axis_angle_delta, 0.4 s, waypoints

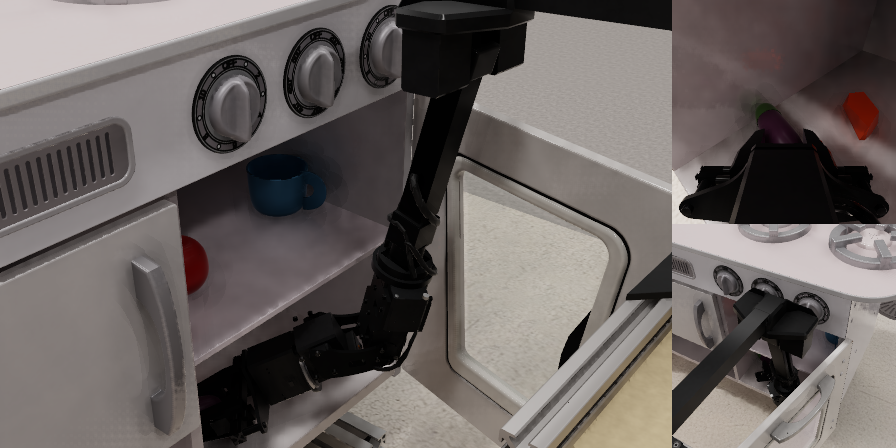R 407 106 21, 65 65 -40, 71 -71 -1, 31. Camera -29 448 510, 56 -66 -49, -76 -65 0

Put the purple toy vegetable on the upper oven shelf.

position: -2.4 -1.5 1.0; rotation: 0.01 -0.12 -0.99 6.0; gripper: 2.5
